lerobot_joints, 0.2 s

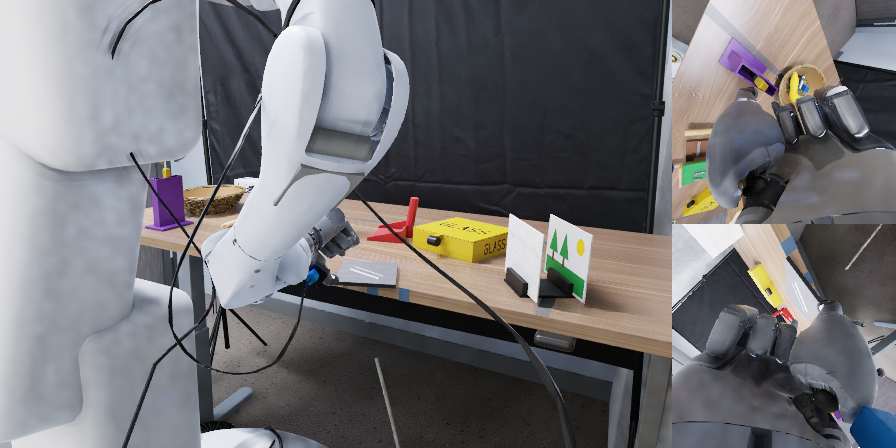R joints -110 -45 -39 -116 -105 -59 -22, 222 -182 47, 68 -21 -70, -73 -15 -67, 43, tips -49 -140 237, -46 -190 237, -20 -146 137, 1 -147 132, 19 -153 122. L joints 96 56 -43 -122 41 -21 -47, 409 452 187, 0 22 -97, 100 -2 0, 35, tips -36 148 233, -35 191 234, -8 146 136, 12 148 131, 31 154 121. Camera -554 -615 336, 85 48 -23, 50 -87 1
{"right_j1.pos": -109.6, "right_j2.pos": -45.5, "right_j3.pos": -38.6, "right_j4.pos": -116.1, "right_j5.pos": -105.3, "right_j6.pos": -59.2, "right_j7.pos": -21.7, "right_grip.pos": 46, "right_thumb_x.pos": -49.2, "right_thumb_y.pos": -139.7, "right_thumb_z.pos": 236.9, "right_index_x.pos": -46.4, "right_index_y.pos": -190.5, "right_index_z.pos": 236.8, "right_middle_x.pos": -20.3, "right_middle_y.pos": -145.7, "right_middle_z.pos": 137.0, "right_ring_x.pos": 0.6, "right_ring_y.pos": -146.8, "right_ring_z.pos": 132.2, "right_little_x.pos": 19.5, "right_little_y.pos": -153.4, "right_little_z.pos": 121.9, "left_j1.pos": 96.1, "left_j2.pos": 56.2, "left_j3.pos": -43.1, "left_j4.pos": -121.6, "left_j5.pos": 41.5, "left_j6.pos": -21.2, "left_j7.pos": -46.8, "left_grip.pos": 36, "left_thumb_x.pos": -35.9, "left_thumb_y.pos": 147.7, "left_thumb_z.pos": 233.3, "left_index_x.pos": -34.6, "left_index_y.pos": 190.7, "left_index_z.pos": 234.0, "left_middle_x.pos": -7.9, "left_middle_y.pos": 146.2, "left_middle_z.pos": 136.4, "left_ring_x.pos": 12.5, "left_ring_y.pos": 147.8, "left_ring_z.pos": 130.5, "left_little_x.pos": 31.0, "left_little_y.pos": 153.5, "left_little_z.pos": 120.7}

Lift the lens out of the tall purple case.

{"right_j1.pos": -106.9, "right_j2.pos": -39.1, "right_j3.pos": -40.5, "right_j4.pos": -106.8, "right_j5.pos": -105.5, "right_j6.pos": -63.0, "right_j7.pos": -28.9, "right_grip.pos": 45, "right_thumb_x.pos": -49.3, "right_thumb_y.pos": -139.3, "right_thumb_z.pos": 237.0, "right_index_x.pos": -46.2, "right_index_y.pos": -190.0, "right_index_z.pos": 236.7, "right_middle_x.pos": -20.3, "right_middle_y.pos": -145.7, "right_middle_z.pos": 137.0, "right_ring_x.pos": 0.5, "right_ring_y.pos": -146.8, "right_ring_z.pos": 132.2, "right_little_x.pos": 19.5, "right_little_y.pos": -153.4, "right_little_z.pos": 121.9, "left_j1.pos": 96.1, "left_j2.pos": 56.2, "left_j3.pos": -43.1, "left_j4.pos": -121.6, "left_j5.pos": 41.5, "left_j6.pos": -21.2, "left_j7.pos": -46.8, "left_grip.pos": 39, "left_thumb_x.pos": -35.7, "left_thumb_y.pos": 148.2, "left_thumb_z.pos": 233.2, "left_index_x.pos": -34.4, "left_index_y.pos": 190.2, "left_index_z.pos": 233.9, "left_middle_x.pos": -7.9, "left_middle_y.pos": 146.3, "left_middle_z.pos": 136.3, "left_ring_x.pos": 12.4, "left_ring_y.pos": 147.8, "left_ring_z.pos": 130.5, "left_little_x.pos": 31.0, "left_little_y.pos": 153.5, "left_little_z.pos": 120.7}
